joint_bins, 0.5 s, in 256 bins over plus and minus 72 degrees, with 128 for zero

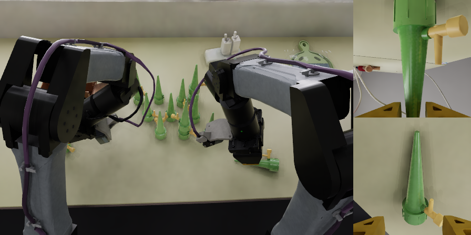R joints 18 97 61 -65 19 -59, 246 -183 66, -7 -36 -93, 98 -19 0, 34. L joints -15 116 73 -78 -47 45, 283 259 80, -14 80 -58, -97 -23 -8, 12. Camera -118 3 705, 58 -2 -81, 0 -100 2

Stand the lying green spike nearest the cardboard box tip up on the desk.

128 128 128 128 128 128 92 128 128 128 128 128 127 0
